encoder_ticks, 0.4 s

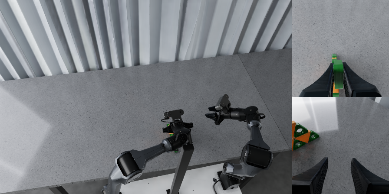R joints -29 74 -45 59 65 -103, 293 -262 145, 56 60 -57, 74 -68 1, 40. L joints -72 105 -88 45 65 -88, 260 -64 156, 72 -6 -70, -3 -100 5, 13. Camera -319 202 1206, 59 -12 -80, -21 -98 0
1719,2888,1534,2717,2786,872,40,1227,3240,1051,2561,2783,1046,13

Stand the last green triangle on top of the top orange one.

1716,2893,1533,2736,2793,864,40,1226,3244,1050,2564,2793,1046,0
